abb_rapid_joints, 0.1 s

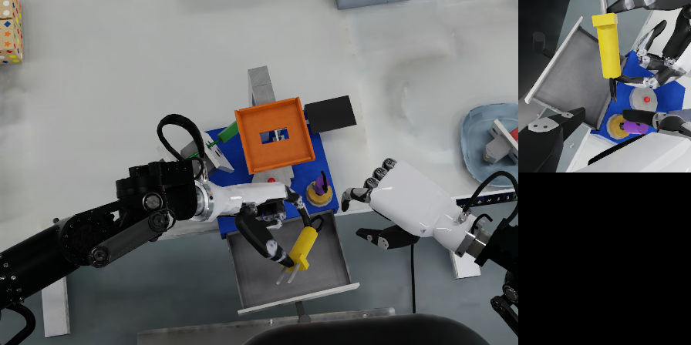R joints 14 -39 40 93 -118 -16 18, 325 -107 155, -8 70 -71, 75 51 43, 34, tips -15 117 192, -16 177 201, -26 128 150, -48 134 144, -69 139 137. L joints -59 20 -9 -81 44 -20 21, 299 -30 143, -59 -77 -22, 75 -43 -50, 68, tips 57 112 194, 58 200 201, 60 136 146, 80 139 136, 101 145 128. Camera 95 35 1181, 29 -1 -96, -5 -100 0
T_ROB_R: MoveAbsJ [14.4,-39.1,40.3,92.7,-118.4,-16.0,18.0], vmax, fine, tool0;
T_ROB_R: g_MoveTo 33.8;
T_ROB_R: Set_thumb [-15.1,117.3,192.4];
T_ROB_R: Set_index [-15.8,177.3,200.8];
T_ROB_R: Set_middle [-26.3,127.7,149.8];
T_ROB_R: Set_ring [-47.8,134.2,143.6];
T_ROB_R: Set_little [-68.8,139.5,137.5];
T_ROB_L: MoveAbsJ [-59.1,20.2,-9.2,-80.7,43.8,-20.1,21.0], vmax, fine, tool0;
T_ROB_L: g_MoveTo 68.5;
T_ROB_L: Set_thumb [57.1,111.9,193.8];
T_ROB_L: Set_index [58.3,200.0,201.0];
T_ROB_L: Set_middle [59.8,135.5,146.3];
T_ROB_L: Set_ring [79.8,139.4,136.4];
T_ROB_L: Set_little [100.7,144.7,128.5];

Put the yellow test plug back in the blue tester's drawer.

T_ROB_R: MoveAbsJ [15.6,-41.6,41.3,94.0,-115.6,-12.0,17.3], vmax, fine, tool0;
T_ROB_R: g_MoveTo 39.0;
T_ROB_R: Set_thumb [-15.1,118.2,192.2];
T_ROB_R: Set_index [-15.8,176.5,200.8];
T_ROB_L: MoveAbsJ [-59.6,21.2,-8.4,-81.9,48.3,-21.0,17.9], vmax, fine, tool0;
T_ROB_L: g_MoveTo 50.9;
T_ROB_L: Set_thumb [57.1,111.5,193.7];
T_ROB_L: Set_index [58.3,200.1,201.0];
